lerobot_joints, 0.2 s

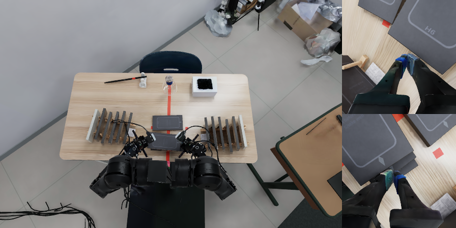R joints -17 30 -26 100 9 18 -38, 188 -90 51, 35 36 -87, 76 -65 3, 0. L joints 16 -34 27 102 7 -20 34, 204 127 56, 45 -24 -86, -83 -47 -30, 0. Camera -37 -37 1210, 33 1 -94, 1 -100 -1
{"right_j1.pos": -16.6, "right_j2.pos": 30.2, "right_j3.pos": -25.7, "right_j4.pos": 99.8, "right_j5.pos": 8.6, "right_j6.pos": 18.2, "right_j7.pos": -38.4, "right_grip.pos": 0, "left_j1.pos": 16.4, "left_j2.pos": -34.4, "left_j3.pos": 26.8, "left_j4.pos": 101.9, "left_j5.pos": 7.2, "left_j6.pos": -19.7, "left_j7.pos": 33.6, "left_grip.pos": 0}

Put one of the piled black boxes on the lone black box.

{"right_j1.pos": -17.4, "right_j2.pos": 30.2, "right_j3.pos": -25.6, "right_j4.pos": 101.7, "right_j5.pos": 9.9, "right_j6.pos": 18.8, "right_j7.pos": -38.1, "right_grip.pos": 0, "left_j1.pos": 17.2, "left_j2.pos": -34.6, "left_j3.pos": 26.8, "left_j4.pos": 103.8, "left_j5.pos": 5.9, "left_j6.pos": -20.6, "left_j7.pos": 33.6, "left_grip.pos": 0}
